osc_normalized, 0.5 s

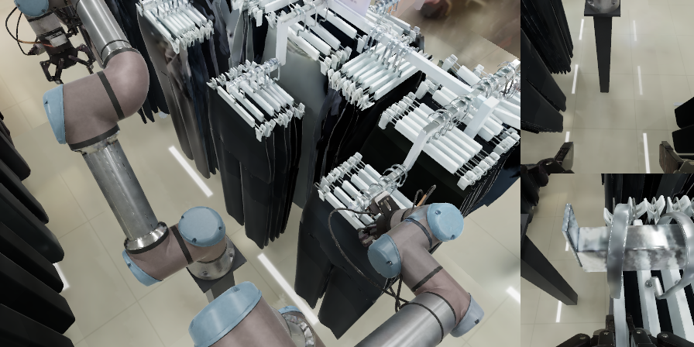R 346 -17 1143, 0 45 -89, 100 0 0, 13. L -41 875 1231, 0 -42 -91, -100 -1 0, 88. Camera -163 -208 2127, 34 43 -84, 79 -62 0

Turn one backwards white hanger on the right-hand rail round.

[0.000, 0.001, -0.027, 0.000, 0.000, 0.000, 0.99, 0.000, 0.000, 0.000, 0.000, 0.000, 0.000, -1.00]
